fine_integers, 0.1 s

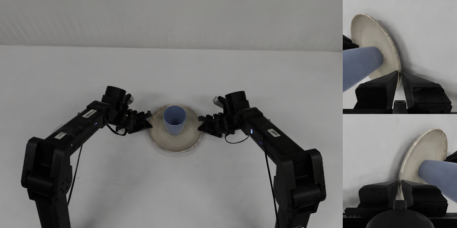R 421 -94 19, 16 64 -75, 0 76 65, 7. L 424 97 23, 16 -64 -75, -2 76 -65, 6. Camera 12 -10 881, 48 3 -88, 4 -100 -1
42148,-9351,1927,889,28052,10309,681,42359,9650,2296,-1052,28105,-10432,650

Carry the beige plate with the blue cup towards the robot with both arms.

42141,-9254,2669,902,28072,10295,0,42407,9634,2973,-1044,28097,-10461,0
